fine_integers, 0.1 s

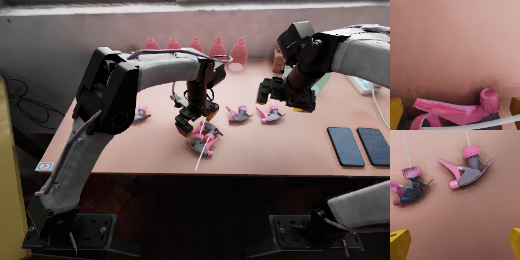R 317 -254 143, 34 -7 -94, -25 -97 -2, 89. L 328 -16 22, -8 -3 -100, 71 -70 -4, 94. Camera -80 -6 558, 59 0 -81, 0 -100 0
31663,-25379,14321,30409,-3880,5497,8890,32781,-1551,2237,-28928,-12120,1424,9355

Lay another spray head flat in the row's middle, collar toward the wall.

31661,-25404,14311,30409,-3881,5497,8918,32895,-1739,1768,-28971,-12179,1390,9360
